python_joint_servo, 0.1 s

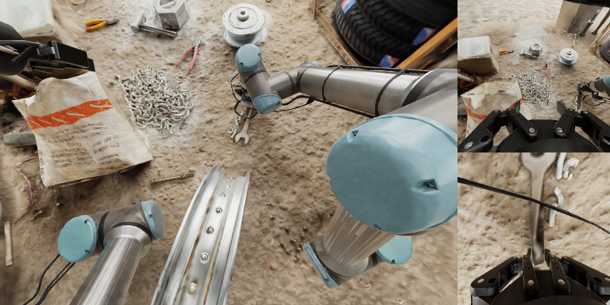R joints 113 -60 103 -140 -102 38, 547 -95 22, 20 -14 -97, 27 96 -8, 34. L joints -76 -53 -112 -76 83 -168, 372 336 426, 50 -1 -87, 1 -100 1, 88. Camera 91 -7 734, 27 3 -96, 0 -100 -3
right.servo_j([1.978, -1.056, 1.800, -2.440, -1.778, 0.660])
right.gripper.move(0.034)
left.servo_j([-1.330, -0.933, -1.955, -1.321, 1.446, -2.940])
left.gripper.move(0.088)

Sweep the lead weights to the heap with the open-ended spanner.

right.servo_j([2.022, -0.985, 1.665, -2.312, -1.807, 0.956])
right.gripper.move(0.000)
